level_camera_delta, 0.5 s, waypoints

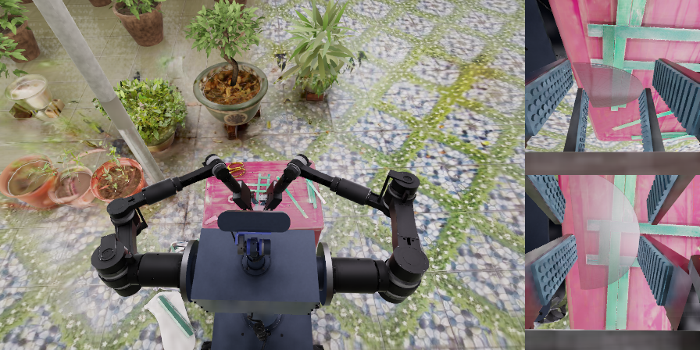R -27 1227 599, -34 94 1, 3 0 100, 53. L -63 1227 599, 34 94 -1, 2 0 100, 68. Camera 1317, -2 84 55, 100 2 0

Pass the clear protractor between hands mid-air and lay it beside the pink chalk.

R500500500500500500496 L500500501500500500484
